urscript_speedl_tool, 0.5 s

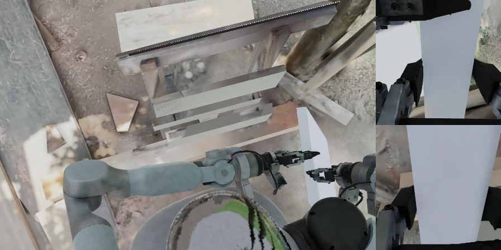R 385 1108 126, -26 95 18, -95 -22 -23, 59. L 363 1087 175, 95 23 22, -27 94 21, 50. Camera 1492, 0 97 23, 100 0 0

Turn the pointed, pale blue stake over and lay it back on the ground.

speedl(in_tool([0.001, -0.001, 0.000, 0.00, 0.01, 0.00]), a=5) # right
rq_move(203) # right
speedl(in_tool([0.002, 0.002, 0.001, -0.01, 0.01, -0.02]), a=5) # left
rq_move(29) # left
